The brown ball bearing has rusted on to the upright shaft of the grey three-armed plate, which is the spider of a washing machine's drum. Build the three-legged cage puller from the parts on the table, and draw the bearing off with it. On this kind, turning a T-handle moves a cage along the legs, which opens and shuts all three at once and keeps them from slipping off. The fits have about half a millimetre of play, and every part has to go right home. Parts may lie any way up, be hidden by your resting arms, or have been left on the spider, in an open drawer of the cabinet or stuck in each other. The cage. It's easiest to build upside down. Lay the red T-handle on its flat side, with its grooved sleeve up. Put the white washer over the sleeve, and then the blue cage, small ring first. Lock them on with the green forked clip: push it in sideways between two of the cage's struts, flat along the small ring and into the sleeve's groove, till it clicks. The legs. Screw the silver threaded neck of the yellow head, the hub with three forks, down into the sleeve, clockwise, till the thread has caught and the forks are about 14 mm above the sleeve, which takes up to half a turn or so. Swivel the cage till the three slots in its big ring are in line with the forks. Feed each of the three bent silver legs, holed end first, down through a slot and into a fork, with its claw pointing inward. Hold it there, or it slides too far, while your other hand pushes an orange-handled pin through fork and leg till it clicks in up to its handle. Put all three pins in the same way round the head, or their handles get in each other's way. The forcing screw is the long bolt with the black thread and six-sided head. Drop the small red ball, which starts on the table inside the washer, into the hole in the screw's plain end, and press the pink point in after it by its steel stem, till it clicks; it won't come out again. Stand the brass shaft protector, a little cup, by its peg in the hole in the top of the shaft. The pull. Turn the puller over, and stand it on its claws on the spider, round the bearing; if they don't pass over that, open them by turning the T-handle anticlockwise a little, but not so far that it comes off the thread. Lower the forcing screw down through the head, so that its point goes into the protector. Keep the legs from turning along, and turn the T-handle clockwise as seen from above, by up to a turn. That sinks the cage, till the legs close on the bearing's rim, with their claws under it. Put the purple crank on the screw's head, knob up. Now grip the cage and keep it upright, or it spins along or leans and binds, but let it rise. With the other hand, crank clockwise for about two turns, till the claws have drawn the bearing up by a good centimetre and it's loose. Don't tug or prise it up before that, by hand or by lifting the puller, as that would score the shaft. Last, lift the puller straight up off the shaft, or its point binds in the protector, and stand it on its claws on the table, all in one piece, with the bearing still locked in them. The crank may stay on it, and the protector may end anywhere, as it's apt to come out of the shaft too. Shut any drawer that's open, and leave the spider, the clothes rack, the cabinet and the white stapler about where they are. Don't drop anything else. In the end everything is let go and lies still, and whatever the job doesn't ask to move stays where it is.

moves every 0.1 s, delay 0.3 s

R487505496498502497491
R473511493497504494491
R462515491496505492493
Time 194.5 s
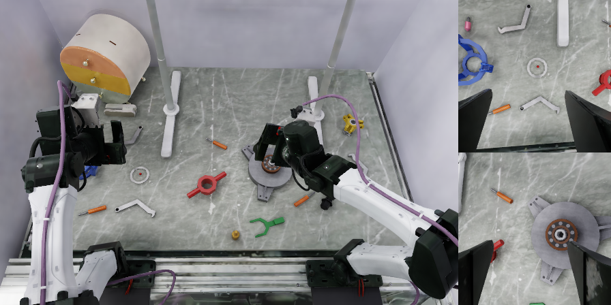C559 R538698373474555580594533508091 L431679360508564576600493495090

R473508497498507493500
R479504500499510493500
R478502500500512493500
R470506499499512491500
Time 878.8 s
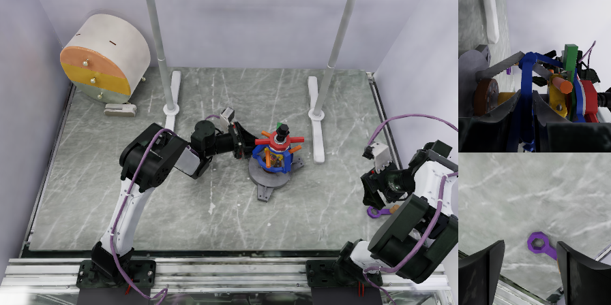C559 R612718346468588536577502564063 L538713384596500528499400501012

R500507511509495503500
R501507513509497503500
R502506514509498502500
R503505515510498502500
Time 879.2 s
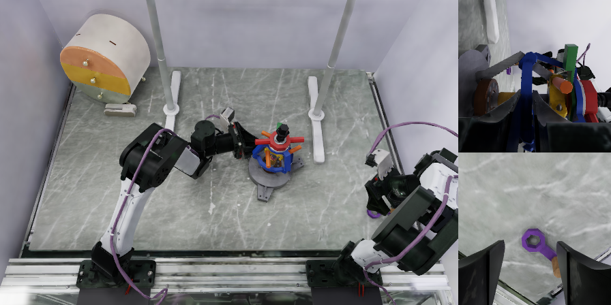C559 R615722344464587534571501570063 L538713384596500528499400501012

R503505515510498502500
R504505515509499502500
R503502515509499502500
R502499516509500502500
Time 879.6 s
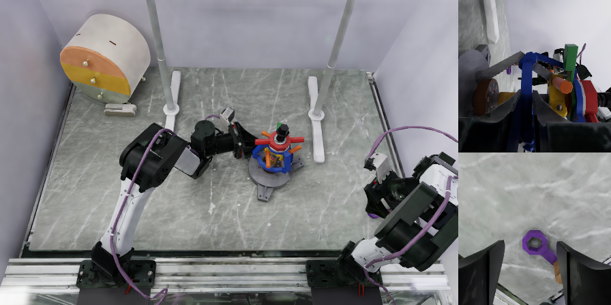C559 R615725344463587533570502572063 L538713384596500528499400501012

R501497516509500502500
R500497515509500502500
R500497515509500502500
R500497515509500502500
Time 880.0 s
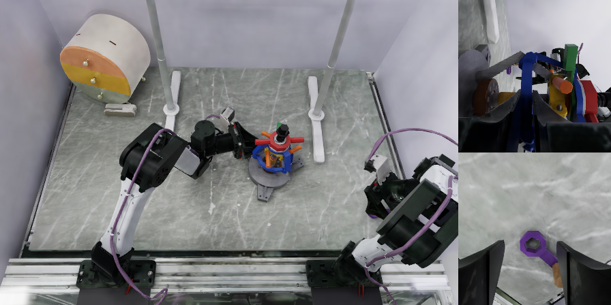C559 R616727344462587533569502572063 L538713384596500528499400501012

R500497513508500502500
R499497510506500502500
R499498506504500501500
R499499503
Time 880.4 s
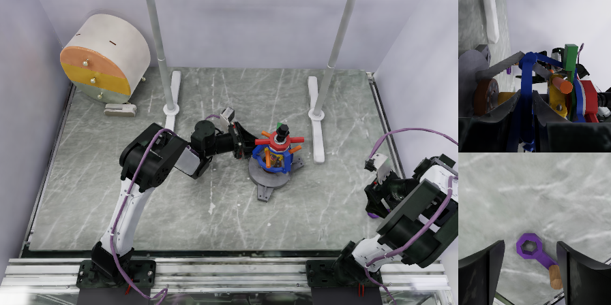C559 R616726346462585536569500572063 L538713384596500528499400501012

hold
hold
hold
hold
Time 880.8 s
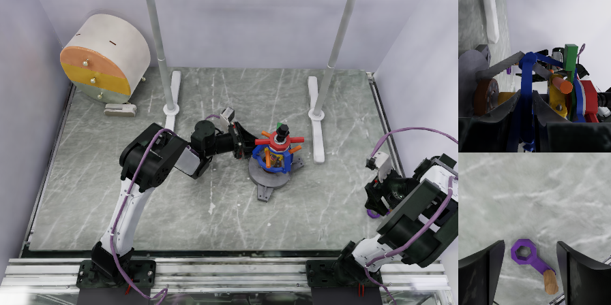C559 R616726348461583540569497572063 L538713384596500528499400501012

R504500490496500499500
R508499481493500497500
R509505477492500497500
R509511476491499496500
R506510482492499496500
R503514486493498497500
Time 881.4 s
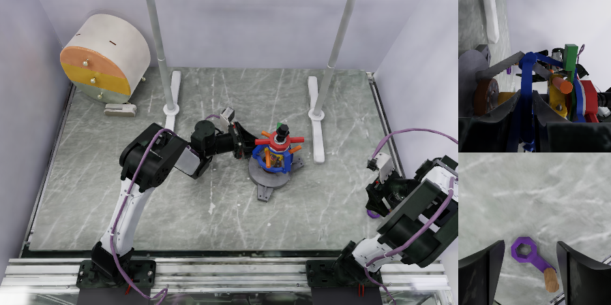C559 R617726346461583540570498572063 L538713384596500528499400501012

R502515490494499498500
R503516493495499498500
R504515495496499498500
R506511496497499497500
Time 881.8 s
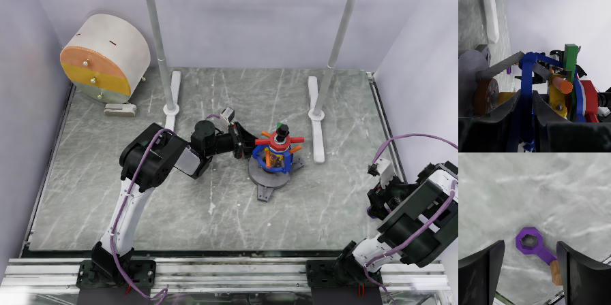C559 R618728343463585537569499572063 L538713384596500528499400501012

R506510497498499497500
R505510496498500497500
R505512496497500497500
R505511496497500497500
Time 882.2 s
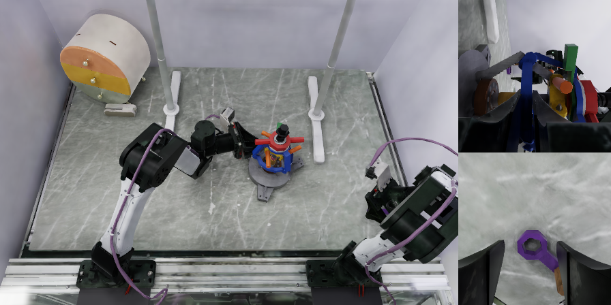C559 R617732342462585535569501572063 L538713384596500528499400501012

R505508496497500497486
R505506496497500497486
R505504496497500497490
R504503496497500498500
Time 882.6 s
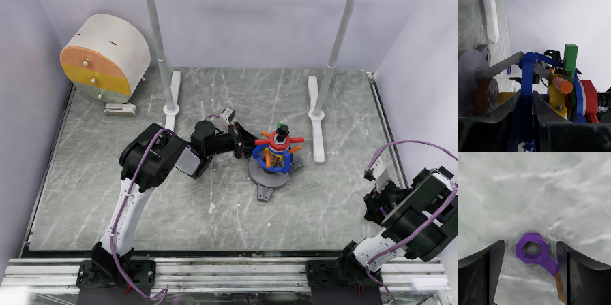C559 R617734342462585536569500573062 L538713384596500528499400501012

R504503495497500498500
R503503495496500498500
R503503495497500498460
R502502497498500499460
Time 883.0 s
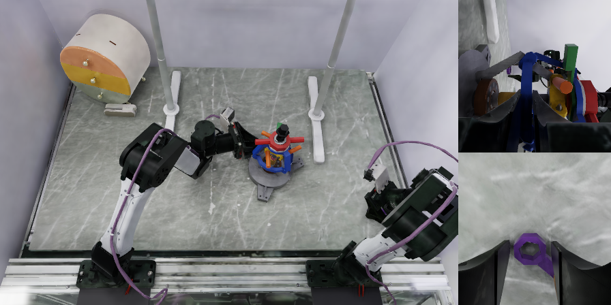C559 R618735342462585536569500573050 L538713384596500528499400501012

R501501498499500499461
R501501499499500500463
R501501499499500500463
R501501499499500500463
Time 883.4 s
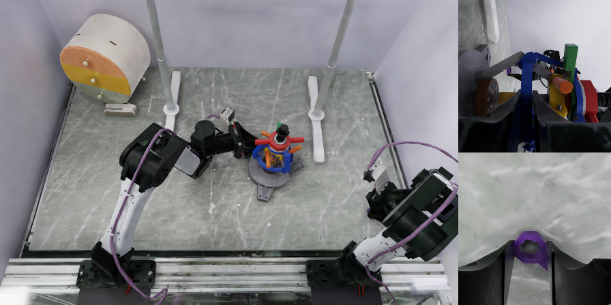C559 R618735341464587534569500573038 L538713384596500528499400501012

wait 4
R500495499
R500489499
R500474499
R500460499
R490449507501503500490
R477445512502506500490
R462448514500509502490
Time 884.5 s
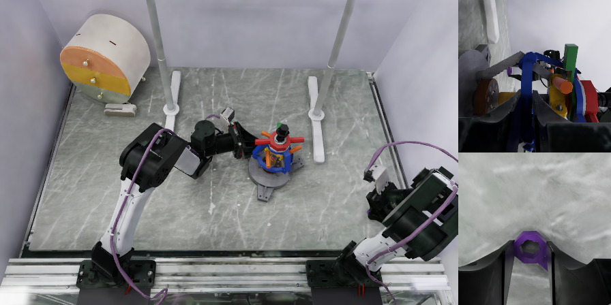C559 R618734341463587532569502573038 L538713384596500528499400501012

R453450517499511504490
R453453519499514504490
R454454520499516504490
R455454520499518504490
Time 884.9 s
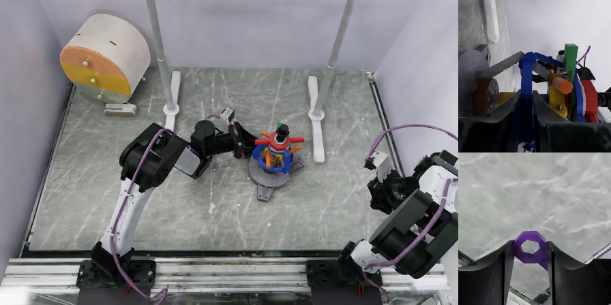C559 R612718345468588535571498571038 L538713384596500528499400501012

R456454521500519504490
R457454521500520503490
R457455522501520503490
R457455523501520503490
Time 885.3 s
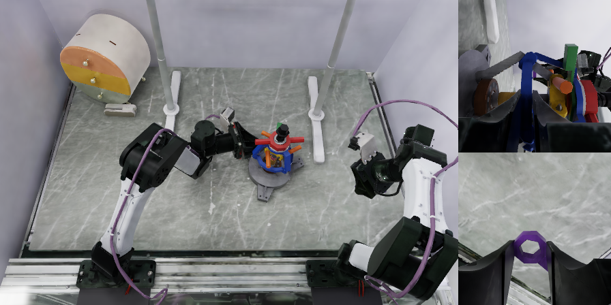C559 R599708350469588536576499565038 L538713384596500528499400501012

R458455523502520503490
R457457523501520502490
R457458523501520502490
R457459524501520502490
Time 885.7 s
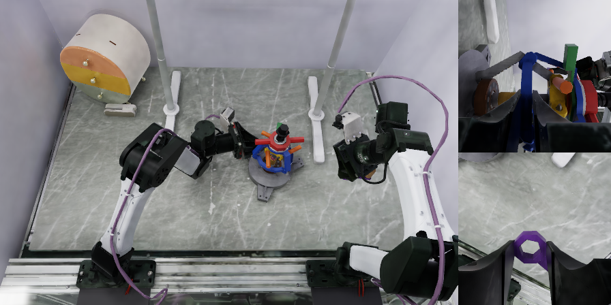C559 R585696357473588539583500556038 L538713384596500528499400501012

R457459524502520502490
R457459523502520502490
R456460522503520502490
R459462520503519502490
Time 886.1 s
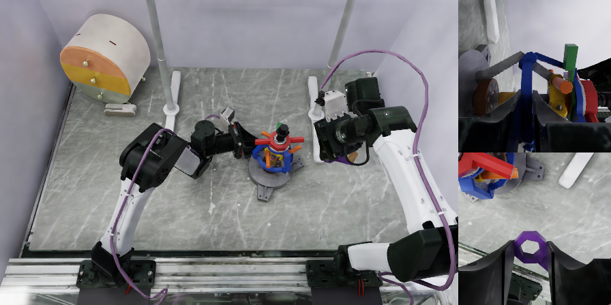C559 R571686364479589541589500545038 L538713384596500528499400501012

R463466518503518502490
R471471513502515502490
R474475511502514502490
R476478509502512502490
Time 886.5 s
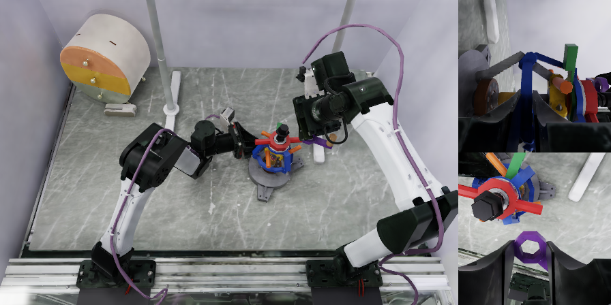C559 R557676372484588544594500533038 L538713384596500528499400501012

R477480508503511502490
R479482507503509502490
R484484504503508501490
R490490502503506501490
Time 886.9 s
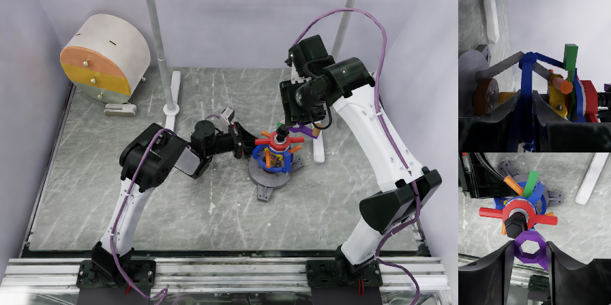C559 R548671376489589545597501522038 L538713384596500528499400501012

R495495500503504501490
R497499498503503502490
R497501499504502502490
R496497500505501503490
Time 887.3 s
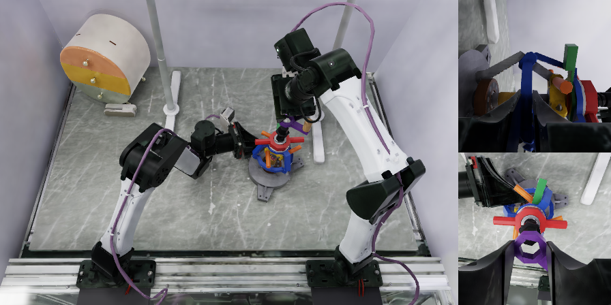C559 R544669378492589545599500517038 L538713384596500528499400501012

R495490503508501504490
R495489502508501504490
R495488502508501504490
R495488502507501504490
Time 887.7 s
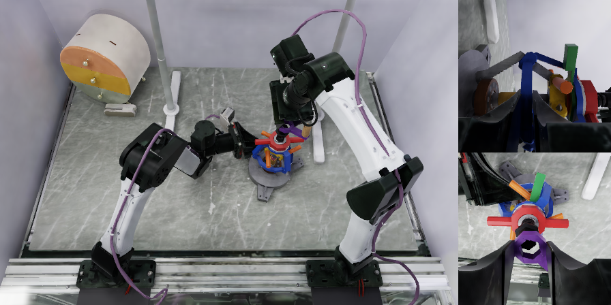C559 R544674377495591542599499515038 L538713384596500528499400501012

R495488502507501503490
R495488501506500503490
R495488501506500503490
R496488501506500503490
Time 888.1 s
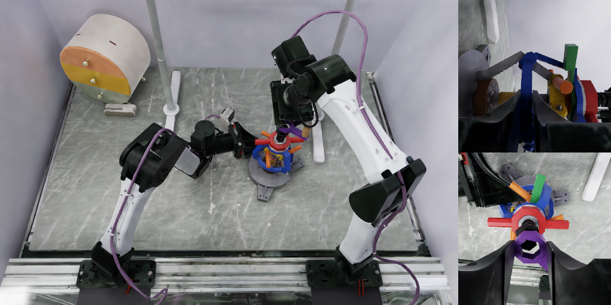C559 R544674378494590543599499515038 L538713384596500528499400501012

R496488501506500503490
R497489501505500503490
R498492502504501502490
R499497502
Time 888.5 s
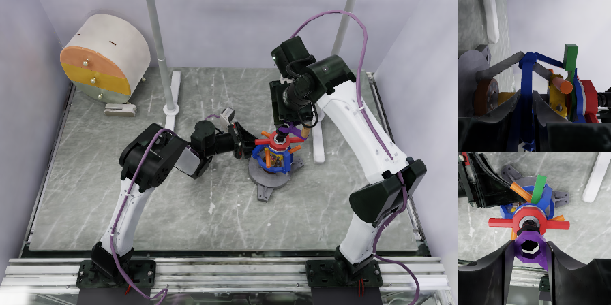C559 R544674378494589544599499515038 L538713384596500528499400501012

R499501502
R499502501
R499502500
R500502500
